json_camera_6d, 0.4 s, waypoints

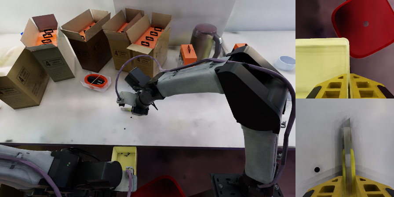R -54 49 635, -37 38 85, 12 -89 45, 13. L -94 299 489, 44 55 71, 0 79 -61, 2. Camera 546, -2 -62 -78
{"right": {"position": [-0.054, 0.049, 0.635], "rotation": [-0.923, -0.266, -0.279, 0.121, -0.887, 0.445], "gripper": 0.013}, "left": {"position": [-0.094, 0.299, 0.489], "rotation": [0.899, -0.265, -0.348, 0.000, 0.795, -0.607], "gripper": 0.002}}

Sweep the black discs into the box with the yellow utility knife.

{"right": {"position": [-0.061, 0.094, 0.614], "rotation": [-0.923, -0.246, -0.297, 0.097, -0.893, 0.439], "gripper": 0.000}, "left": {"position": [-0.093, 0.295, 0.492], "rotation": [0.899, -0.240, -0.368, -0.035, 0.796, -0.604], "gripper": 0.000}}
